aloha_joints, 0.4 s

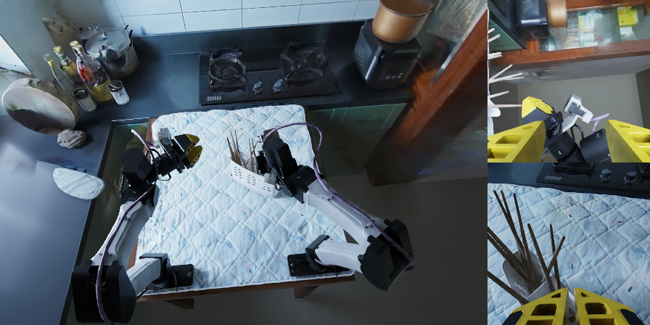R joints 34 63 50 -20 19 11, 318 -113 244, 84 17 -51, 21 -98 1, 4. L joints -6 60 39 26 53 -91, 297 97 341, 52 -85 5, -7 2 100, 44. Camera -190 -18 958, 55 -2 -83, -8 -100 -3
[-0.101, 1.048, 0.678, 0.462, 0.923, -1.595, 0.46, 0.589, 1.098, 0.873, -0.343, 0.334, 0.188, 0.04]

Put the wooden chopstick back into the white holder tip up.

[-0.101, 1.048, 0.678, 0.462, 0.923, -1.595, 0.47, 0.586, 1.066, 0.870, -0.385, 0.307, 0.181, 0.26]
